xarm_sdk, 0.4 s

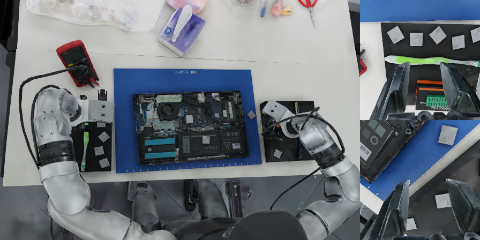R 288 -236 72, 9 16 -98, 76 -65 -3, 40. L 295 289 125, -2 -25 -97, -100 0 2, 34. Camera 150 200 858, 20 -20 -96, -3 -98 19
right.set_servo_cartesian([287.5, -235.7, 71.6, -178.1, -10.2, 48.8])
right.set_gripper_position(398)
left.set_servo_cartesian([295.4, 289.0, 124.8, 179.0, -14.6, -89.7])
left.set_gripper_position(340)

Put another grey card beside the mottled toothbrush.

right.set_servo_cartesian([333.5, -222.7, 65.6, -179.5, -6.1, 40.2])
right.set_gripper_position(404)
left.set_servo_cartesian([295.3, 288.9, 124.7, 178.9, -14.6, -89.8])
left.set_gripper_position(348)
